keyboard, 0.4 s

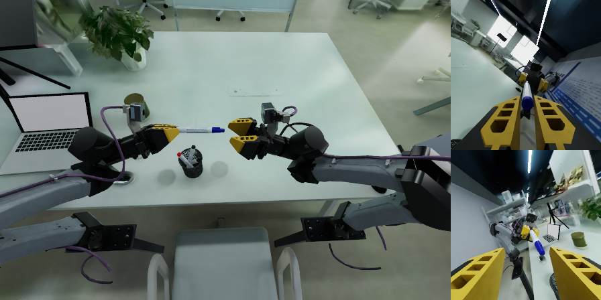R 32 400 286, -94 -32 9, -3 36 93, 61. L -122 409 296, 93 -21 29, 9 -65 -76, 15. Camera 728, 2 86 50, 100 -3 0

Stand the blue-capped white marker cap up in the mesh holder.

R> x1 L> w1 x15
